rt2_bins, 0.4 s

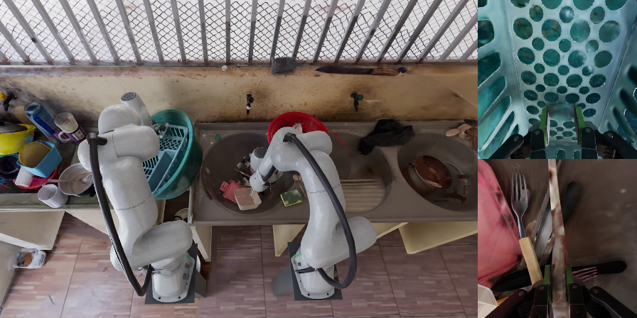R 487 -93 -183, 5 1 -100, 82 -56 4, 18. L 606 467 56, -2 -6 -100, -97 23 1, 34. Camera -194 43 1217, 51 -2 -86, -2 -100 2

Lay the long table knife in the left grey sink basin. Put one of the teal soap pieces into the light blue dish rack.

0 128 128 128 127 128 128 254 128 128 129 128 128 128 254
